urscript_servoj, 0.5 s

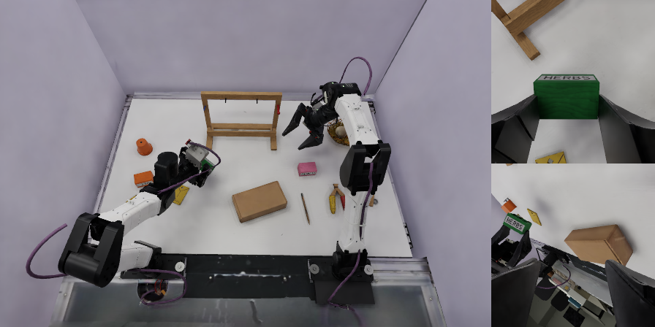R joints 4 129 125 -81 -36 26, 414 -161 172, 2 59 -81, -37 -75 -55, 72. L joints -18 73 26 23 17 15, 332 163 116, 75 -53 -40, -62 -78 -13, 64. Camera -149 10 974, 50 0 -87, 1 -100 1
servoj([0.0699, 2.2589, 2.1834, -1.4119, -0.6220, 0.4543]) # right
rq_move(54) # right
servoj([-0.3174, 1.2799, 0.4571, 0.4079, 0.2925, 0.2661]) # left
rq_move(76) # left

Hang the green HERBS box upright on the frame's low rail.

servoj([0.1922, 2.1934, 2.0607, -1.4838, -0.8519, 0.6711]) # right
rq_move(30) # right
servoj([-0.4705, 1.2623, 0.3277, 0.8393, 0.3079, 0.3280]) # left
rq_move(114) # left
